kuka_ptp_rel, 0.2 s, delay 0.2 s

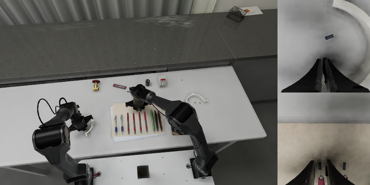R joints 40 125 -93 -2 61 42, 339 -6 18, 0 0 -100, 0 -100 0, 12. L joints 7 98 -47 -3 42 -22, 249 315 12, 0 1 -100, 51 -86 -1, 3. Camera -109 9 942, 52 -2 -85, -8 -100 -2

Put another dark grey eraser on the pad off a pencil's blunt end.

R: PTP_REL {A1 -1.30, A2 -1.99, A3 1.21, A4 0.09, A5 0.82, A6 -0.42}
R: GRIP(19.4)
L: PTP_REL {A1 -1.70, A2 -1.66, A3 -2.25, A4 0.07, A5 3.80, A6 -0.19}
L: GRIP(0.0)
